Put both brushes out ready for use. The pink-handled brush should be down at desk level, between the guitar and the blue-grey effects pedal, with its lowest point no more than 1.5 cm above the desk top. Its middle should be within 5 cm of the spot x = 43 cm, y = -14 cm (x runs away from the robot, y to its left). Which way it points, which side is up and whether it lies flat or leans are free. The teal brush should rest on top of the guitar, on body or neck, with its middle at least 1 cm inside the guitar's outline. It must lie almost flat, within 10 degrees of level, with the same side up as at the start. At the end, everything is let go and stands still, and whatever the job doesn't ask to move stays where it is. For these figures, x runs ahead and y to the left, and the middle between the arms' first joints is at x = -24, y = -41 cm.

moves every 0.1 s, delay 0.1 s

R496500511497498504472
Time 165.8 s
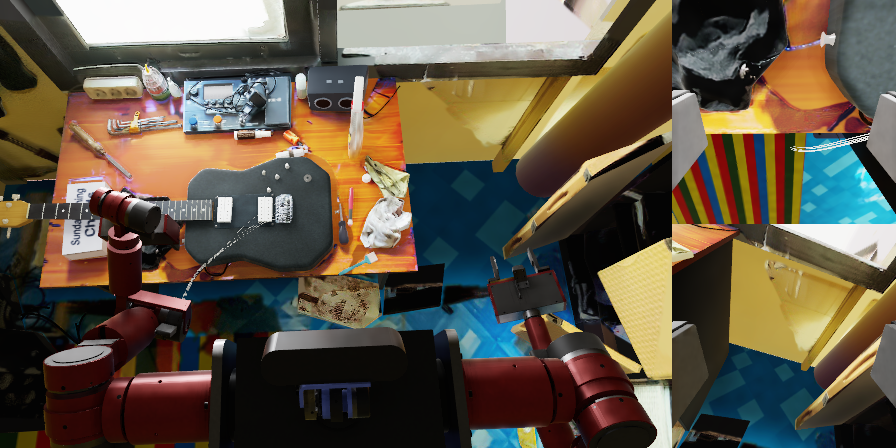C571 R603789325493534594595472517078e613761193 L388792334502600500600498504078e387770288

R493499522494497509472
R484495536492495512488
R477495546490494515500
R472493549490494514500e554517591
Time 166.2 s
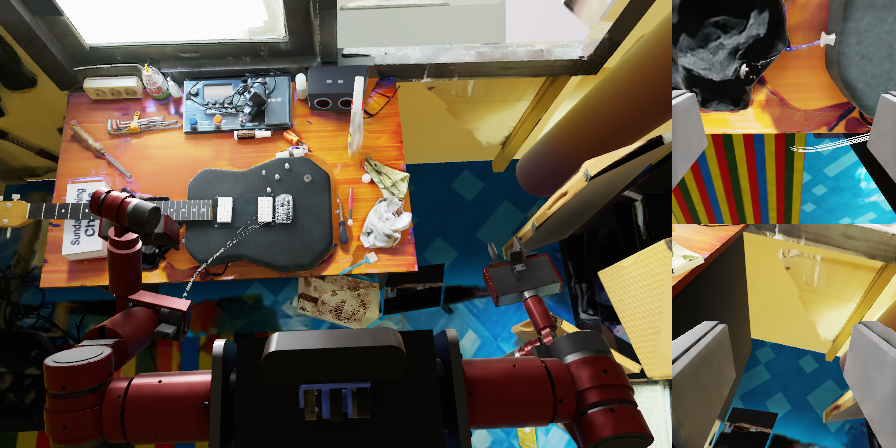C571 R598791336484544588597491522051e630767211 L388792334502600500600498504078e387770288

R470493547490496512500e532513589
R466494543491498509500
R462494540491499509500
R456495535490500508500
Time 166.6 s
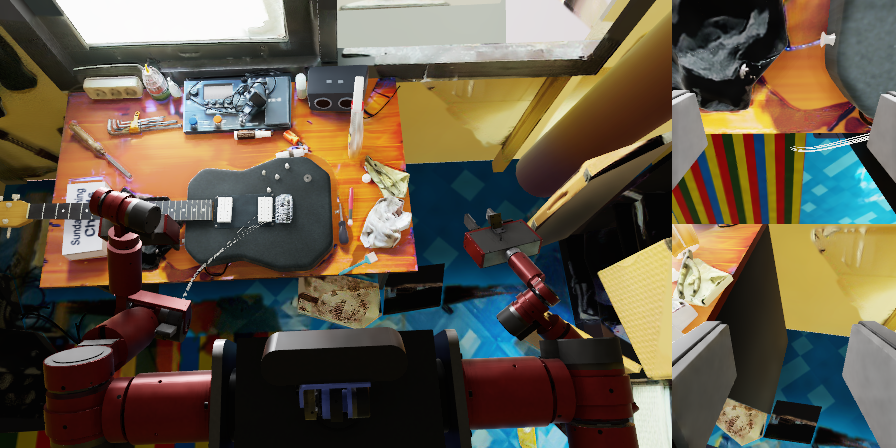C571 R583791353471556578596513526051e639774246 L388792334502600500600498504078e387770288

R453496531490502505500
R449498527491502503500
R448498523492503501500
R446500518492504499500e443499544
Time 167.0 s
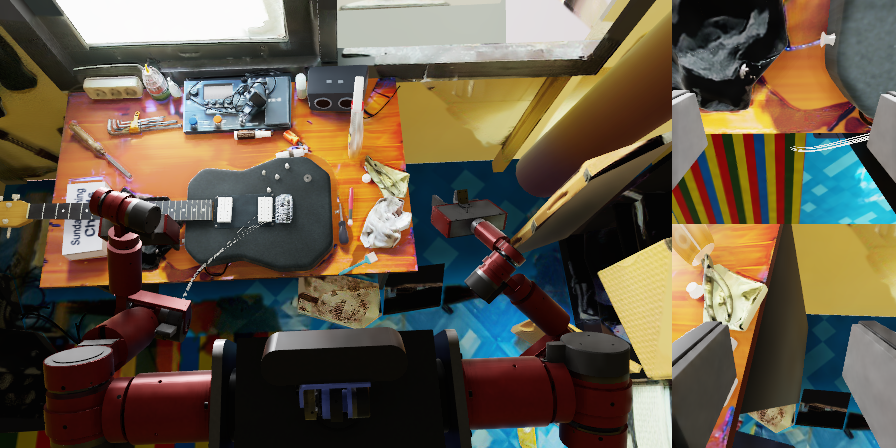C571 R563792364471567568596522519051e622778272 L388792334502600500600498504078e387770288

R444500514492504498500e441494538
R442501510492504497500
R444501508493504496500
R444501505493505494500
